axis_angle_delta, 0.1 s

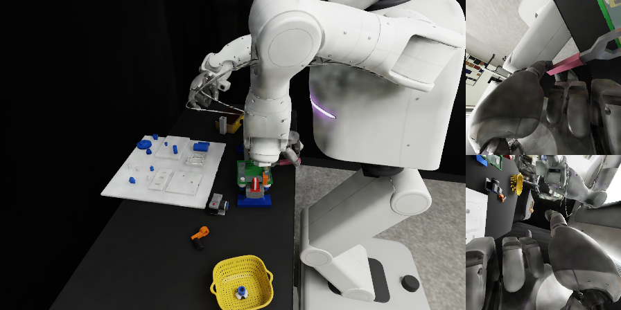R 502 -26 273, -55 79 -28, -80 -39 46, 54, tips -53 -65 200, -50 -130 201, -24 -78 97, -5 -82 91, 16 -87 80. L 178 97 159, -36 -12 -92, 11 -99 8, 12, tips -42 84 193, -41 103 193, -25 77 99, -5 79 94, 14 83 85. Camera 247 833 733, 15 -78 -61, -98 -19 0

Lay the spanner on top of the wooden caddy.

right position: -1.1 0.0 0.9; rotation: 0.78 0.22 -0.58 17.2; gripper: 4.5; thumb: 0.2 -0.4 -0.1; index: 0.2 0.5 0.0
left position: 2.9 -5.0 3.2; rotation: -0.25 0.37 0.90 17.3; gripper: 0.0; thumb: 0.0 0.0 0.0; index: 0.0 0.0 0.0; little: 0.0 0.0 0.0
